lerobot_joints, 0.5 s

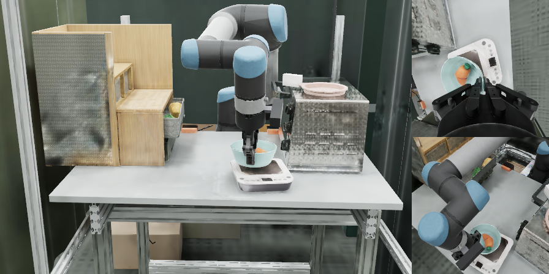R joints -188 -53 61 -81 -90 -88, 680 42 87, -30 5 -95, 94 -17 -30, 6. Camera 1882 -26 515, -95 -4 -30, -4 100 0
{"j1.pos": -188.0, "j2.pos": -52.9, "j3.pos": 60.8, "j4.pos": -80.6, "j5.pos": -89.6, "j6.pos": -88.0, "grip.pos": 7}

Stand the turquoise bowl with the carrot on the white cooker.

{"j1.pos": -186.4, "j2.pos": -52.9, "j3.pos": 60.7, "j4.pos": -80.6, "j5.pos": -89.1, "j6.pos": -86.5, "grip.pos": 0}
